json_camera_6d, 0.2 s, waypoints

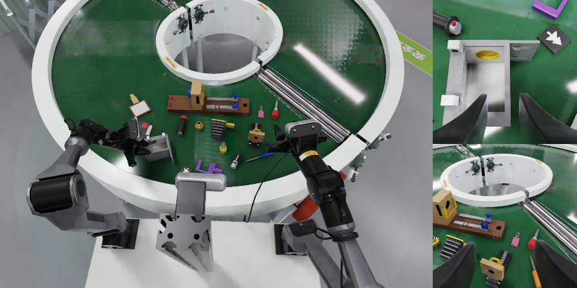R 199 -48 739, -19 -64 74, 98 -20 9, 53. L -251 15 925, 58 23 78, 26 85 -45, 29. Camera 921, 1 -47 -88
{"right": {"position": [0.199, -0.048, 0.739], "rotation": [-0.090, -0.742, -0.665, 0.977, -0.196, 0.085], "gripper": 0.053}, "left": {"position": [-0.251, 0.015, 0.925], "rotation": [0.769, -0.466, -0.437, 0.264, 0.855, -0.447], "gripper": 0.029}}

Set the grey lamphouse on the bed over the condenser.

{"right": {"position": [0.199, -0.049, 0.739], "rotation": [-0.092, -0.741, -0.665, 0.977, -0.196, 0.084], "gripper": 0.054}, "left": {"position": [-0.249, 0.018, 0.924], "rotation": [0.764, -0.472, -0.439, 0.257, 0.848, -0.465], "gripper": 0.029}}
